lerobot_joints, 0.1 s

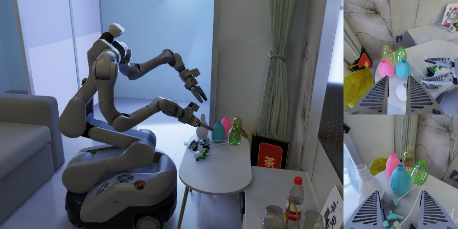R joints -53 3 -35 -110 -7 -53 5, 526 164 125, 67 50 -55, 60 -80 0, 107. L joints 58 52 -24 -125 -24 72 -48, 514 327 255, 57 -36 -73, -53 -85 0, 48. Base. Camera 355 -1734 901, -2 94 -34, 100 3 0
{"right_j1.pos": -52.8, "right_j2.pos": 2.6, "right_j3.pos": -35.3, "right_j4.pos": -110.1, "right_j5.pos": -7.0, "right_j6.pos": -52.8, "right_j7.pos": 4.7, "right_grip.pos": 89, "left_j1.pos": 58.3, "left_j2.pos": 51.9, "left_j3.pos": -23.6, "left_j4.pos": -125.5, "left_j5.pos": -24.2, "left_j6.pos": 72.3, "left_j7.pos": -47.9, "left_grip.pos": 40, "forward.pos": 0.0, "left.pos": 0.0, "turn_left.pos": 0.0}

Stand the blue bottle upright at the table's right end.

{"right_j1.pos": -52.7, "right_j2.pos": 2.7, "right_j3.pos": -35.3, "right_j4.pos": -110.0, "right_j5.pos": -6.8, "right_j6.pos": -52.7, "right_j7.pos": 4.4, "right_grip.pos": 88, "left_j1.pos": 58.3, "left_j2.pos": 51.9, "left_j3.pos": -23.6, "left_j4.pos": -125.5, "left_j5.pos": -24.2, "left_j6.pos": 72.3, "left_j7.pos": -47.9, "left_grip.pos": 40, "forward.pos": 0.0, "left.pos": 0.0, "turn_left.pos": 0.0}
